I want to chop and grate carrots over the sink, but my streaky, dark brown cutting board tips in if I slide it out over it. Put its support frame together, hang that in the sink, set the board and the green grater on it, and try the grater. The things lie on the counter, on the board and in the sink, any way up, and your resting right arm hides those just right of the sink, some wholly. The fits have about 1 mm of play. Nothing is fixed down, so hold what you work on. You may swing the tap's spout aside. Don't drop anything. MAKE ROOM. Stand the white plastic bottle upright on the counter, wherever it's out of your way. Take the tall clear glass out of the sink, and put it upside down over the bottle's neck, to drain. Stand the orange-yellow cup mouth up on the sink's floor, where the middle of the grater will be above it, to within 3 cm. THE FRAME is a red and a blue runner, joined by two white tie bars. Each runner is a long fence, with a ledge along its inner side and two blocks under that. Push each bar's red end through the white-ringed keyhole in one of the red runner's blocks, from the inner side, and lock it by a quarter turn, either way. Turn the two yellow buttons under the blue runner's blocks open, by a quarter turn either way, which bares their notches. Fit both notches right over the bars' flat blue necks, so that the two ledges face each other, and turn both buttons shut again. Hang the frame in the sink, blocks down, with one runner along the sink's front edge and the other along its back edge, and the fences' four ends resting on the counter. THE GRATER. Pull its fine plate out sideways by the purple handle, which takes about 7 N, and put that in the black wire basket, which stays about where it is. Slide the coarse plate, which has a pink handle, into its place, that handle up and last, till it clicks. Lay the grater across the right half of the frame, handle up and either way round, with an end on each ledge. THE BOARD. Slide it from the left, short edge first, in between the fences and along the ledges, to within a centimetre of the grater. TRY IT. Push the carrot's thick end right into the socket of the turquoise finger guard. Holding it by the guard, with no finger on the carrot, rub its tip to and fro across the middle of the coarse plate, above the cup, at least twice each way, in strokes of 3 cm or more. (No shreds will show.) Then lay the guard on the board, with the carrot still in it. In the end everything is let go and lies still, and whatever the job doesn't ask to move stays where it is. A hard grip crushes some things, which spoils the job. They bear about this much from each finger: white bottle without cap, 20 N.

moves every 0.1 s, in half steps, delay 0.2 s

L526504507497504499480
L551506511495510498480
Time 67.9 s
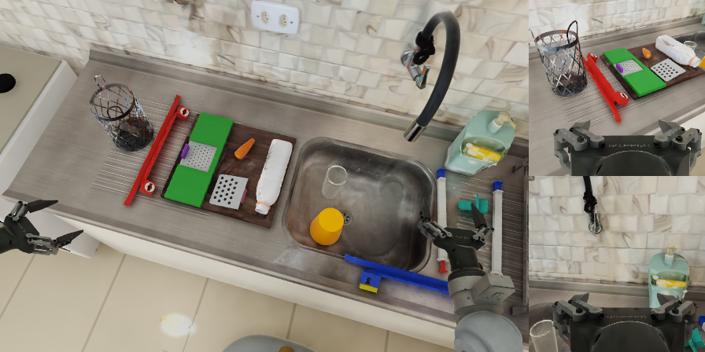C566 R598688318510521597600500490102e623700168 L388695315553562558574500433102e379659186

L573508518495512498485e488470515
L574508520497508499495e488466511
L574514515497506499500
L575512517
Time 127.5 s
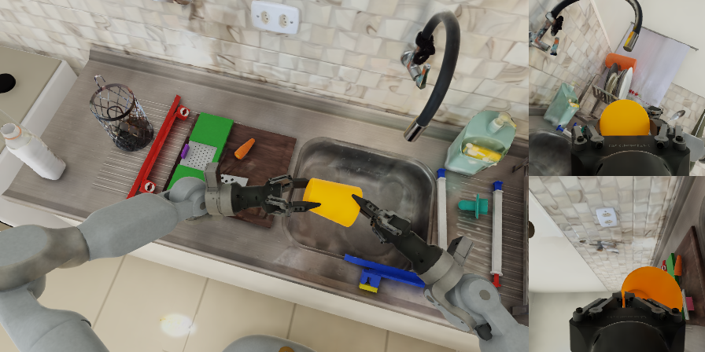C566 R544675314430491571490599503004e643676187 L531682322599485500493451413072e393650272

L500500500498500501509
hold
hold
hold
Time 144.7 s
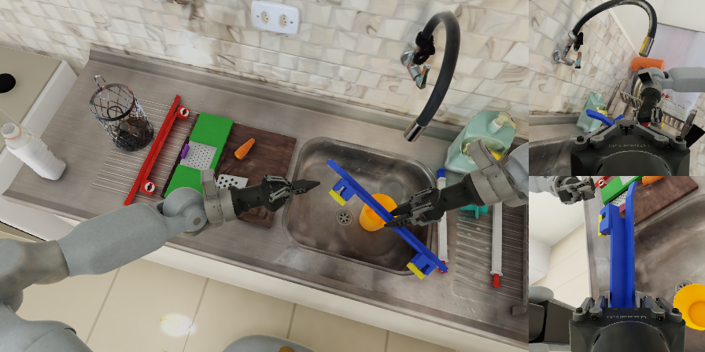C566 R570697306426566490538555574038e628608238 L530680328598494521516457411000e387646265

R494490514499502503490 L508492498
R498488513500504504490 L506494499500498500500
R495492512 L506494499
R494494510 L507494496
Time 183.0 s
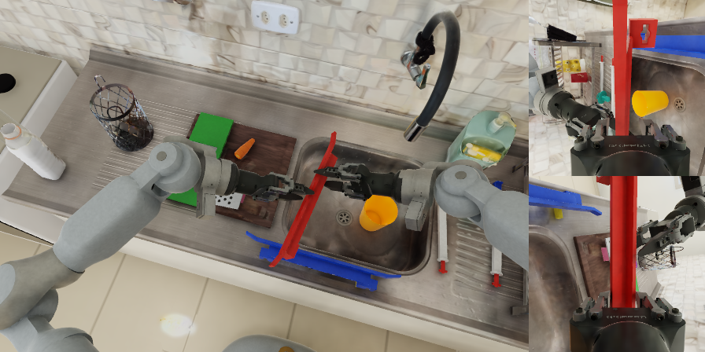C566 R533694336417547528461413531038e627612241 L526686320590543500457590507046e389666261

L516508501
L517508498
L513506500e505494509
L513504500e503492510
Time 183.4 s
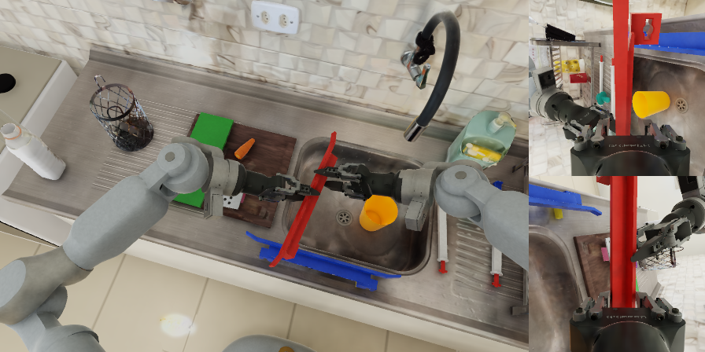C566 R533694336417547528461413531038e627612241 L529688320590544500457590508045e391668262

L511506499
L511506499
L512504498
L508500498
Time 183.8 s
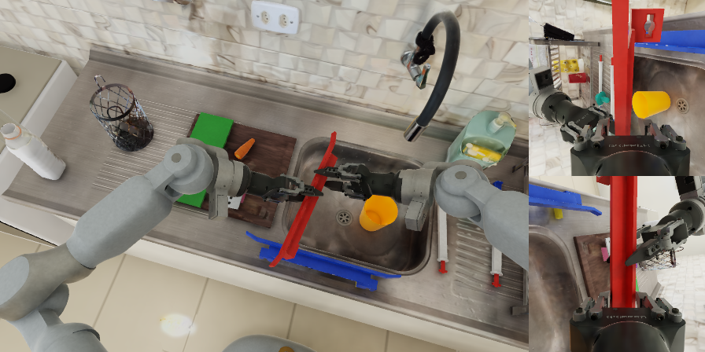C566 R533694336417547528461413531038e627612241 L531689320590544500456590508045e392668264

hold
hold
hold
L502500499500500500460
L502500499500500500460
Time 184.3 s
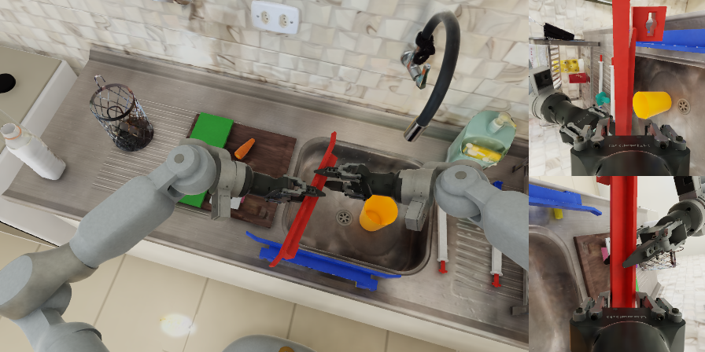C566 R533694336417547528461413531038e627612241 L532689320590544500457590508045e393669264

L502500499500500500466
L499500498500500500478
L499500498500500500478
L500500500500500500478
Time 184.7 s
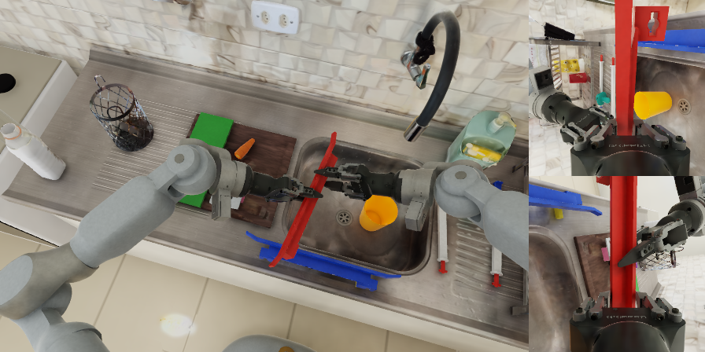C566 R533694336417547528461413531038e627612241 L532689320590543500457590507022e393669264

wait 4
R500500500500500500516
R500500500500500500516
R500500500500500500515
R502502499500500500505
hold
hold
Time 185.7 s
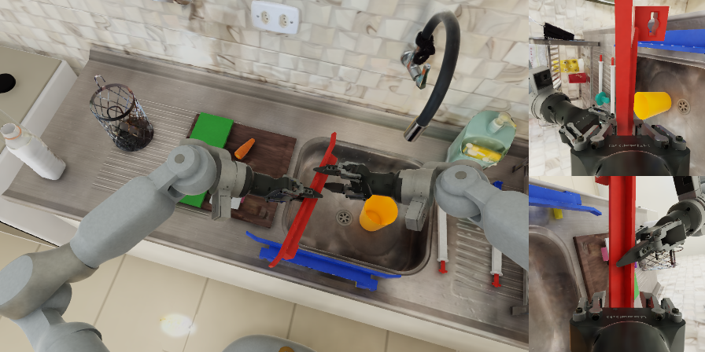C566 R532694336417547528462413531053e627612241 L532689320590544500456590507022e393669264

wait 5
R522488491
R545476483
R564482480503502489500
R569496477507504478500
R561500474507504478500e530488446
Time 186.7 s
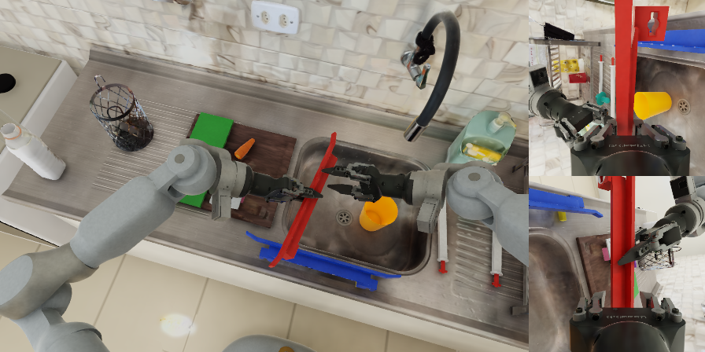C566 R537692334416547528462413532053e629611238 L532689320590544500457590507022e393669264

R560510482506502477500e526496455 L504498495e496486505
R561518488507500474500 L510494493e497484506
R547512495507500478500 L509496491
R550516496503500480500 L509498491
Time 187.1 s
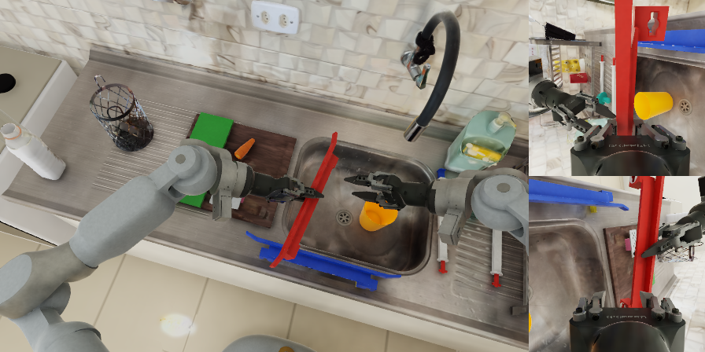C566 R551693330426559532449419529053e635608228 L533689320590543500457590507022e393668264

R561524495503500476500 L509498491
R564522498503500476500 L511496492
R564522500501498477500 L522492486499498498490
R565526499500496475500 L528492481501494497490
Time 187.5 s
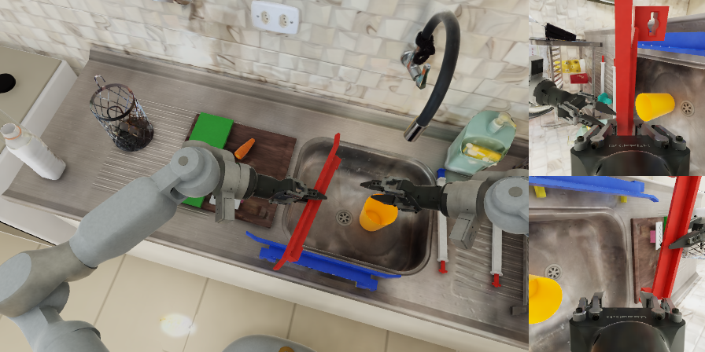C566 R564697329438570534434429526053e636605224 L535688319590543500457590507022e393667265

R567528503500496475500 L530492475500494496490
R564528502499496476500 L534490471499494494490
R567530503498494474500 L538488473501490493490
R564528502499494476500 L539488471501490493490
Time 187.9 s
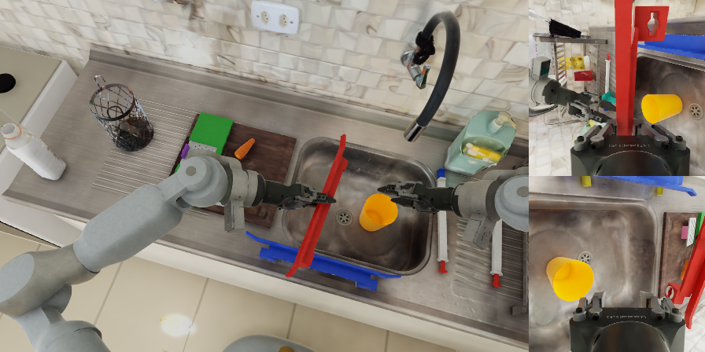C566 R577703329450580532422442524053e635603223 L540686316591541504459591505022e393668265

R565526504499496476500 L543488466502488490490
R568526505495496473500 L549486465502482487490
R562522506496496475500 L547488461501484488490
R564520509496496475500 L549488456500484487490
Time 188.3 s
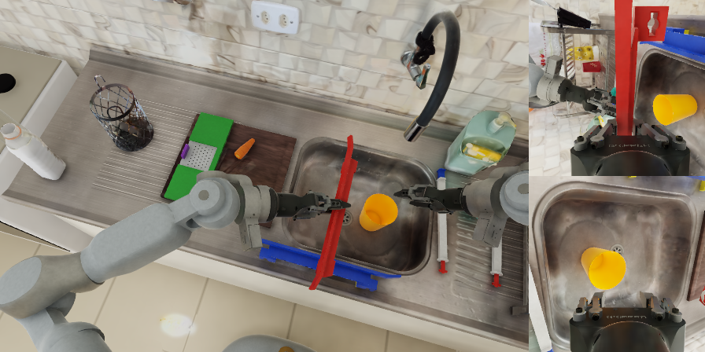C566 R590709329463589529412457522053e634602225 L547683313592535515464593502022e394672264

R571522506493494474500 L552488461501480486490
R558518508494496476500 L546492458501486488490
R555514505493498479500e464476530 L544490459499488489490
R552512504493496479500e459472533 L541490471501484488490
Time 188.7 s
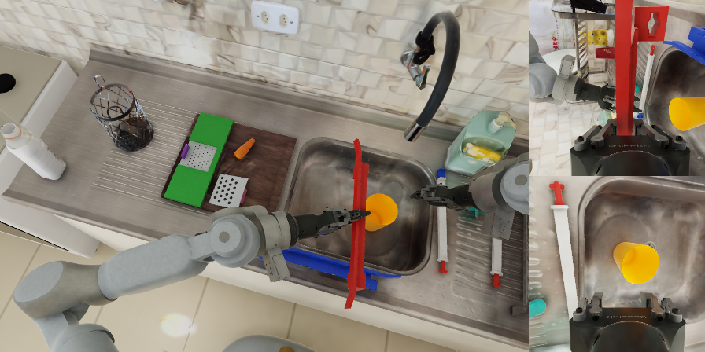C566 R601712330477594524406472519053e631601229 L555681308592528528472596499022e398678264

R554504508495498478500 L540492465499486489490e547560495
R537502505496500484500 L529496473498490492490e537546494
R529500503495498487500 L525494478499494494490
R527500504496498488500e468482521 L519496485500494496490
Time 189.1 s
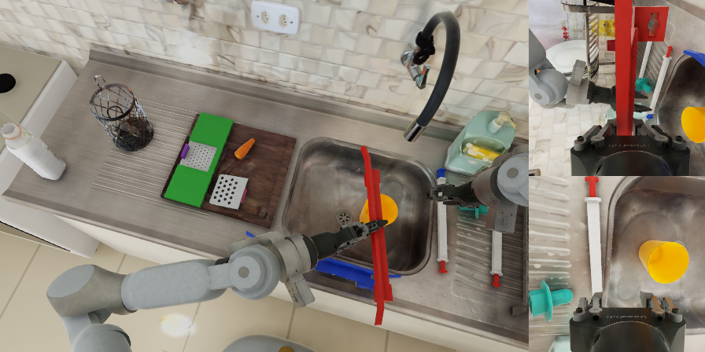C566 R612715331492598519402488519053e624597235 L564678302590520538480598497022e407689264

R524500503497500490500e466480520 L518496483500494496490
R522498504498500492500 L515498485500494496490
R518496504499500494500 L513500486498496496490
R515498503497500495500e473486517 L512500489498496496490e524530485
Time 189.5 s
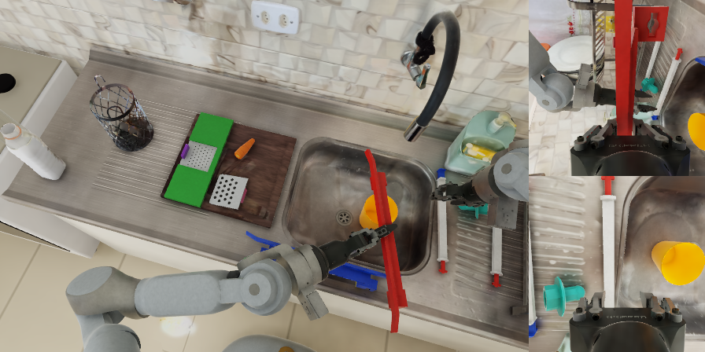C566 R616716330498599516402495518053e620595238 L567677301589517543483599497022e412693264

R514500501496500493500e466484520 L511500490501496497490e524534481
R518496504498500492500 L511498490500496496490
R514496504 L509496495
R508498503 L506500494
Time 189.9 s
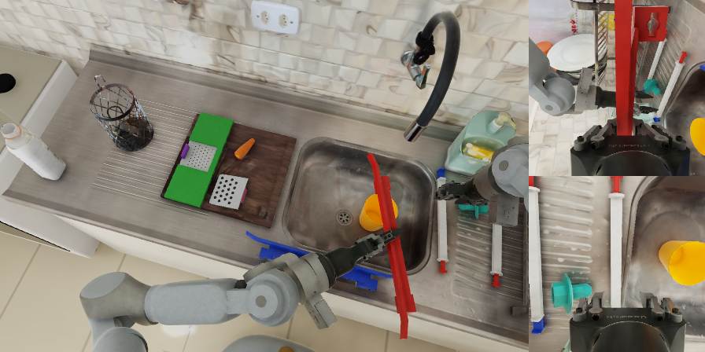C566 R619716331502599514402500518053e615593241 L570677299588514546486599496022e417699262

Re483490507 Le507510492
Re483490507 Le507510492
R503496501
R501496502
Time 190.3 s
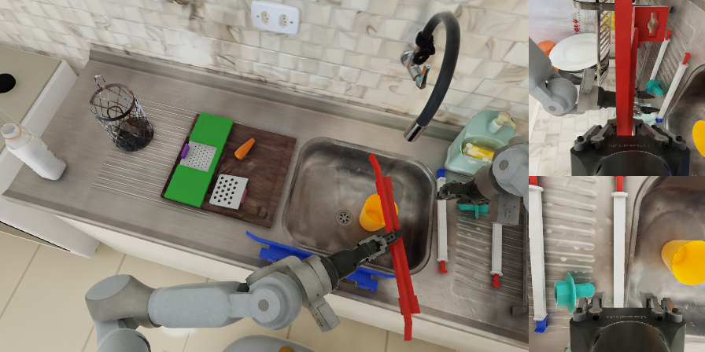C566 R620716331503599514402500518053e614592242 L571676298588513546487599496022e418700261

hold
hold
hold
hold
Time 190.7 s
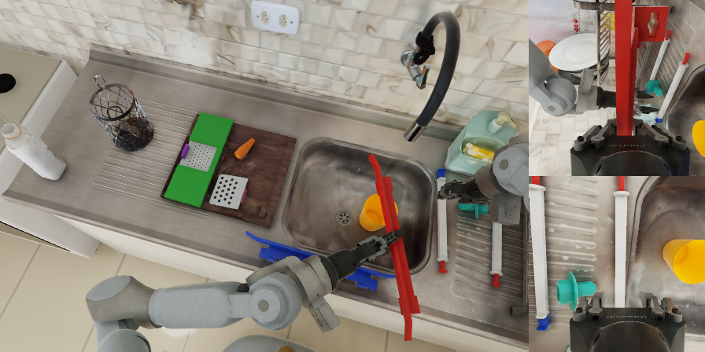C566 R620715331504599514402501518053e613592242 L571676298588513546487599496022e418701261

hold
hold
R501518502499500498475
R504532503499500498475
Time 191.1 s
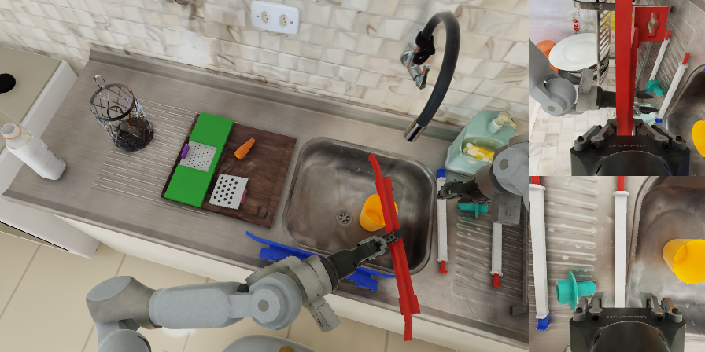C566 R620715331504599515402501518053e613591242 L571676298588513546487599496022e418701261

R507538501499500498482
R507524501500500500495
R503518501e487504514
R504518503e483504516
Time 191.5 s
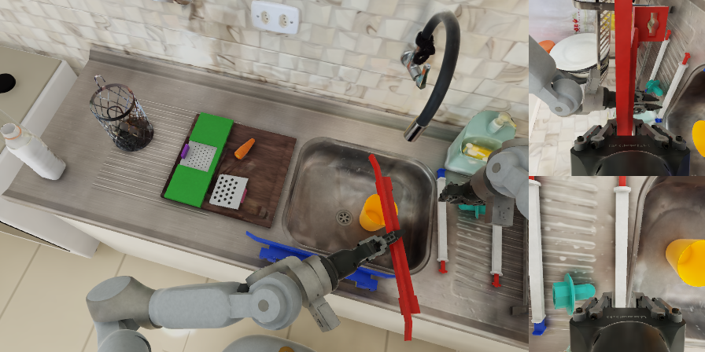C566 R621720332504599514402502518029e612594244 L571676298588513546487599496022e418701261

R504520500
R503518501
R503518501
R501518502
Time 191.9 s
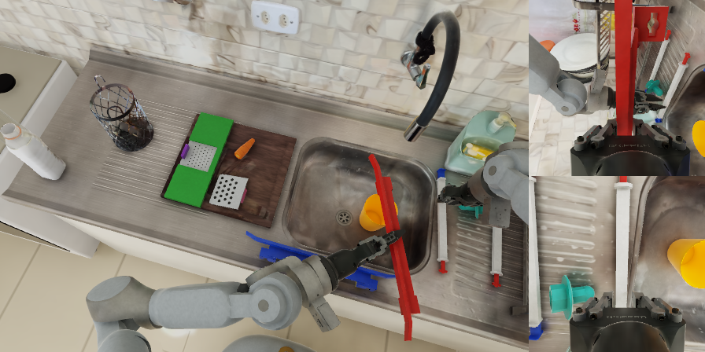C566 R621723332504599515402501518028e611594246 L571676298588513546487599496022e418701261

R501518502
R500510500
R502504499
hold
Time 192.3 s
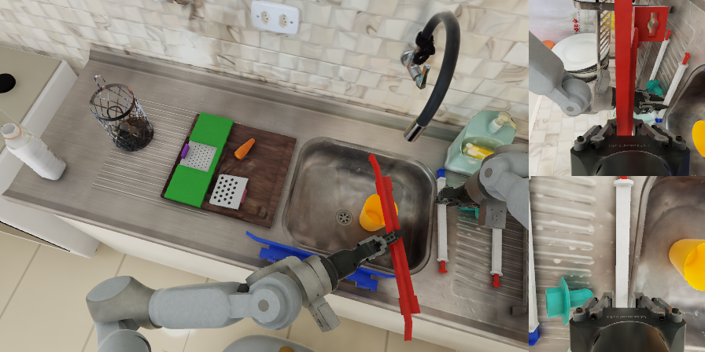C566 R621726332504599515402501518028e611596247 L571676298588513546487599496022e418701261

hold
R501502502500500500472
R501502502500500500472
R500502500500500500482
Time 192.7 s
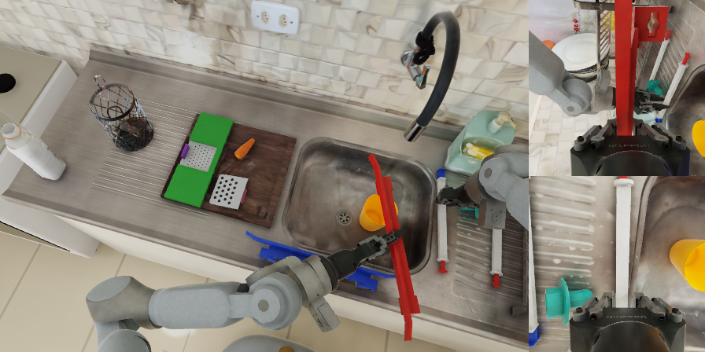C566 R621726332504599515402501518028e611597247 L571676298588513546487599496022e418701261

R500502500500500500483
R500502500500500500483
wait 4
R499480498500504500490
R498458496500508500490
R500452496502520499490
R500460496504532498490
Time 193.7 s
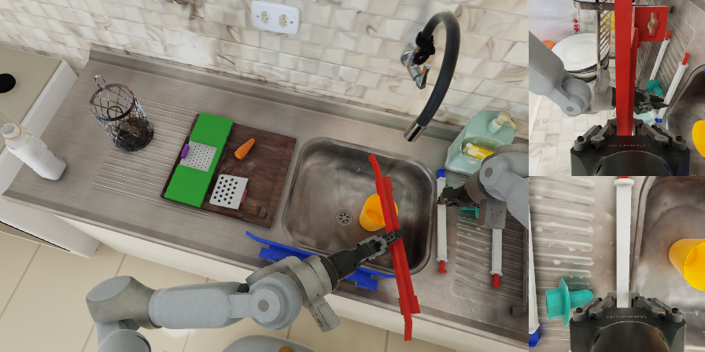C566 R621725332504599514402501520018e610596247 L571676298588513546487599496022e418701261

R499470489501536497490
R499470489501534497490
R498466492502534499490e505484484
R496464493501536502490e514488479
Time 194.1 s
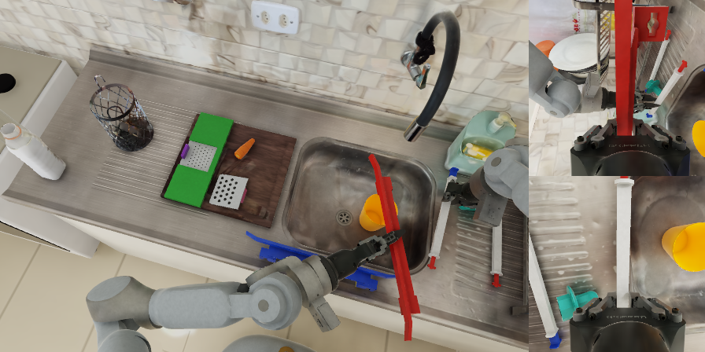C566 R621718330508599514409501542018e608590245 L571676298588513546487599496022e418701261

R489462497500536504490
R489460501499534503490
R491460505499534503490e507496492
R494462506498534505490e516504492
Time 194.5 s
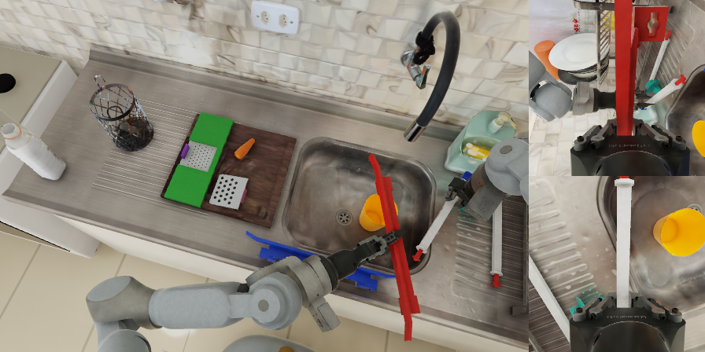C566 R621712327510599511424500565018e608588243 L571676298588513546487599496022e418701261

R494468506497536508490
R498474505497536506490
R501476506496534505490
R504476507494534506490e513520507
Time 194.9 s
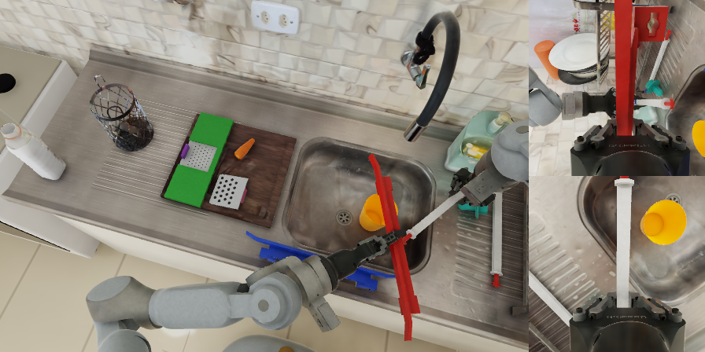C566 R620706326508600506443500582018e609588242 L571676298588513546487599496022e418701261

R506474508494534506490e517524507
R505474509495536507490
R503468510496536505490
R504466512495536503490
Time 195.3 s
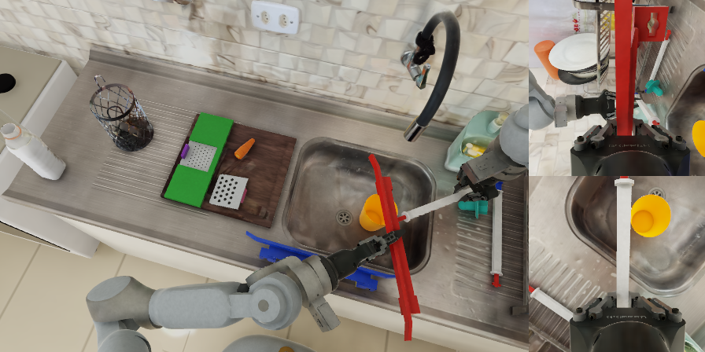C566 R620702325505600499466503594018e610591244 L571676298588513546487599496022e418701261

R499466514496532502490
R499468514498530501490
R496478509500518500490
R498490505
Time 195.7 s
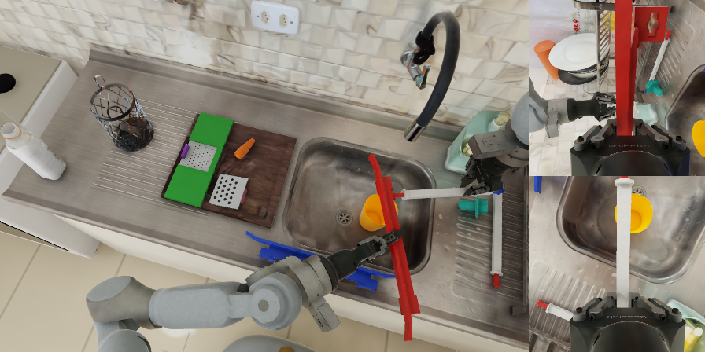C566 R621696325501600494490506599018e609593246 L571676298588513546487599496022e418701261

R498496501
R498496501
R498496501
R498496501
R498496501
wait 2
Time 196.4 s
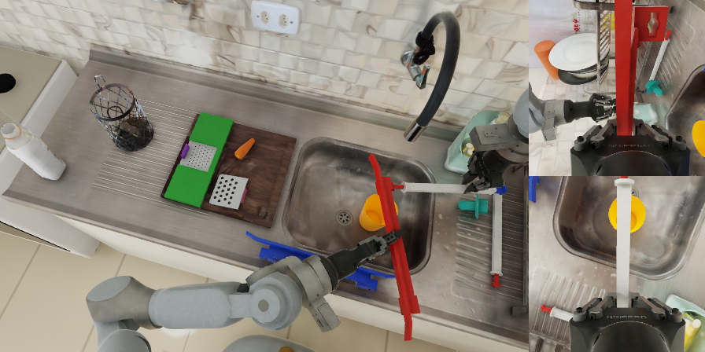C566 R620695326501600494496506600018e608593247 L571676298588513546487599496022e418701261

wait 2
R499498498
R499496498501500497490
R495496498
R493498499
R495498498
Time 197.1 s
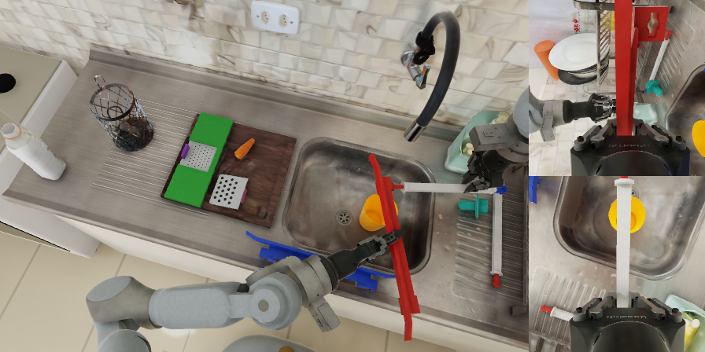C566 R620694326502600494496506600018e608592246 L571676298588513546487599496022e418701261

R496498497
R496498502
R497500506
R497502506
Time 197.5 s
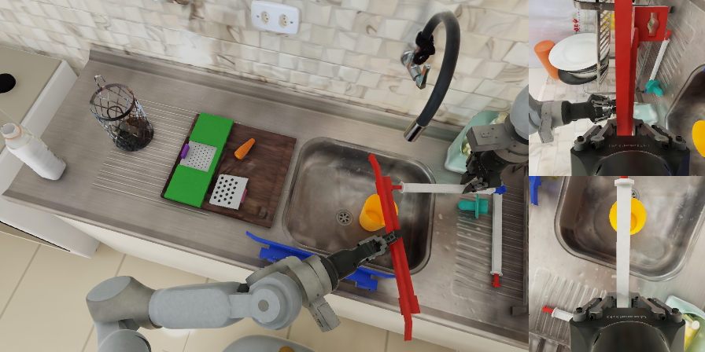C566 R619694326502600494496506600018e607591246 L571676298588513546487599496022e418701261

R496506502
R495506496
R496504493
R495500496
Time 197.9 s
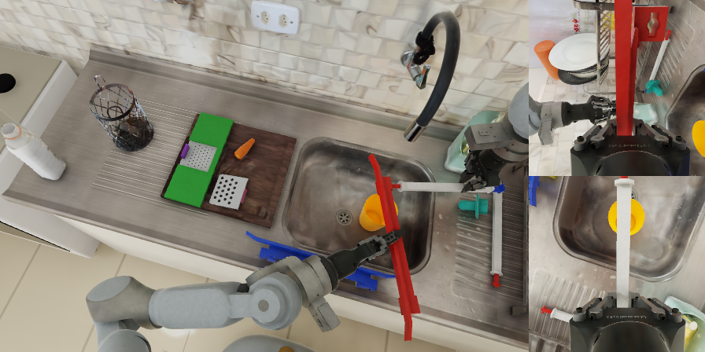C566 R618694326503600494496506600018e607591247 L571676298588513546487599496022e418701261

R494496501
R489498501
R485498501
R487498500
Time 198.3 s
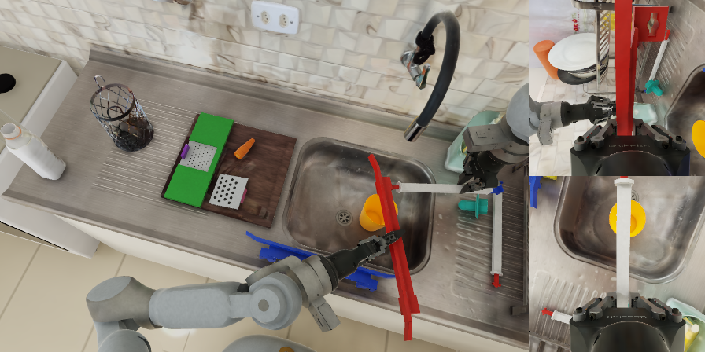C566 R617694326502600494496506600018e606591246 L571677298588513546487599496022e418701261

R485498501
R485496501
R487496500
R487498500
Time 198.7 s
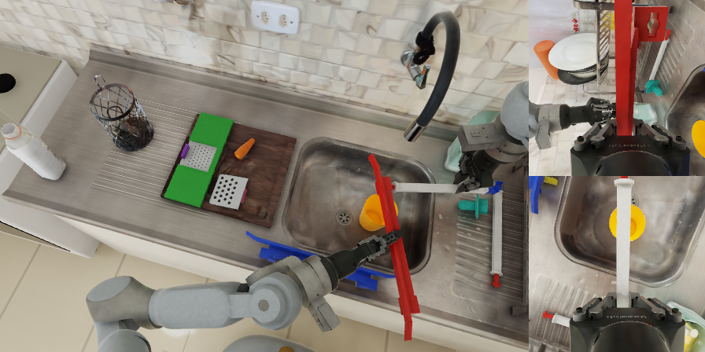C566 R614693326502600494496506600018e605590246 L571677298588513546487599496022e418701261

R485498501
R485498501e504504500
R491498500e508504498
R496502500
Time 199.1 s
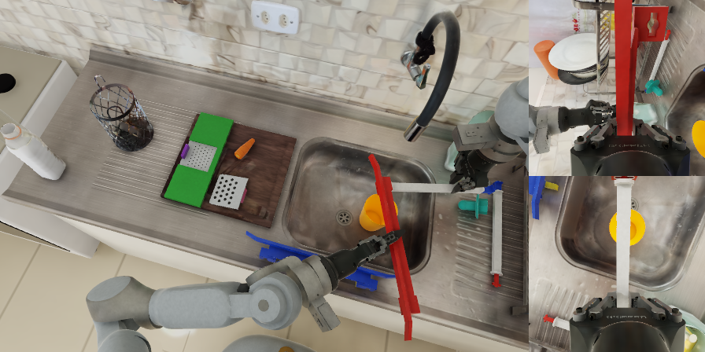C566 R612693326503600494496506600018e605589246 L571676298588513546487599496022e418701261

hold
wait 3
R500502500509502500490
R500500500519504501490
R501496497528504501490
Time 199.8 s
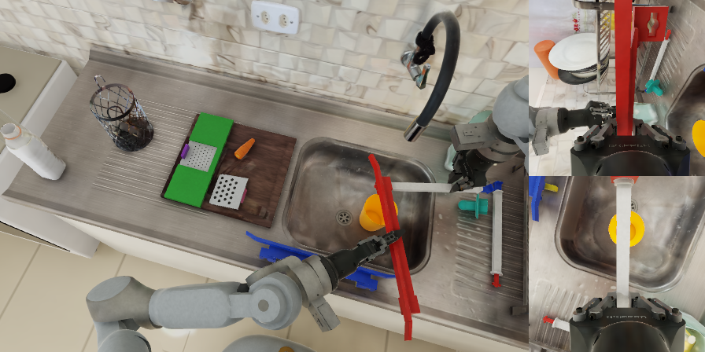C566 R611693326503600496496505600018e606589245 L571676298587513547487599496022e418701261

R501496497534504500490
R501496497537506501490
R500498496537506501490e558490422
R500498496537504501490e559502424
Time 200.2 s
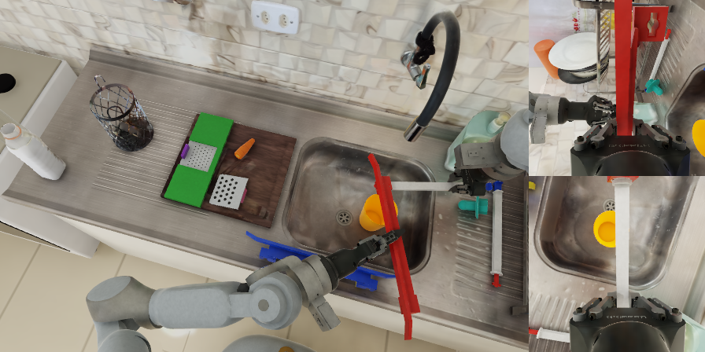C566 R611693327502599517499483599018e613584234 L571676298587513547487599496022e419701261

R497498495538504503490
R499498494538504503490
R499500494536504504490
R499500494535506502490
